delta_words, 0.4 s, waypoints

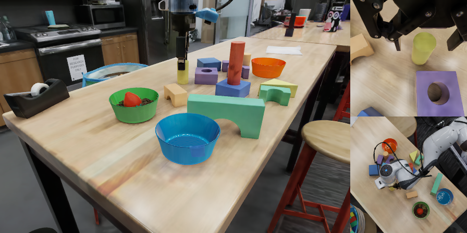R 24 206 720, 0 100 0, 12 0 99, 88. Camera 262, -1 48 88, 100 1 0

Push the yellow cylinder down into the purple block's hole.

R up 1 near 2 tipaway 0 open 1
